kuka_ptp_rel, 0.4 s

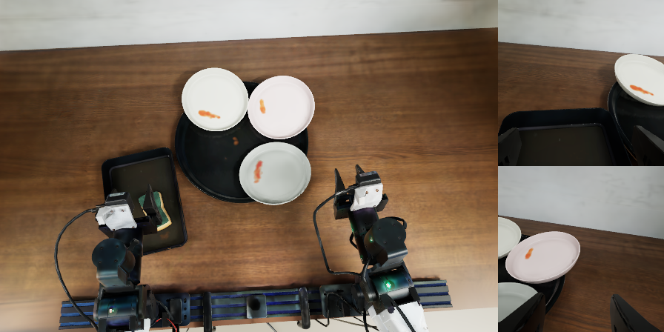R joints 10 13 1 4 5 -5, 256 -211 180, 99 10 -13, 11 -99 9, 43. L joints 2 1 0 -9 0 -5, 242 256 160, 98 4 -18, 6 -99 9, 75. Camera -4 13 929, 36 -2 -93, -5 -100 0

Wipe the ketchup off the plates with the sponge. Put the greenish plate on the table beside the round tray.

R: PTP_REL {A1 12.89, A2 25.46, A3 6.96, A4 8.84, A5 14.01, A6 14.83}
R: GRIP(24.2)
L: PTP_REL {A1 -1.35, A2 5.86, A3 6.28, A4 -9.29, A5 -1.92, A6 -0.27}
L: GRIP(73.9)
